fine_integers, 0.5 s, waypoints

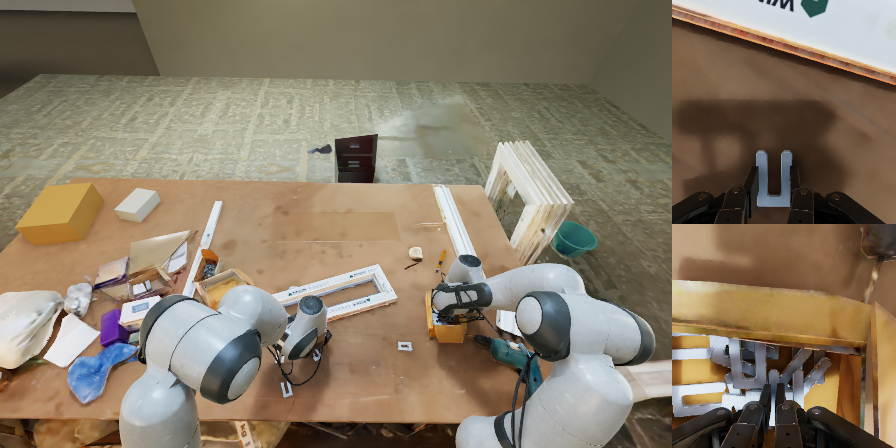R 490 -409 33, -7 1 -100, -100 5 7, 8. L 374 89 13, -1 0 -100, 54 -84 0, 29. Camera -49 50 1151, 69 -4 -73, -3 -100 2
49007,-40899,3288,21265,-22424,-849,809,37389,8857,1288,30121,8836,-97,2901

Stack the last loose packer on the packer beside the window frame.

49093,-40896,7376,21212,-22399,-884,47,37399,8823,3180,30121,8836,-97,6
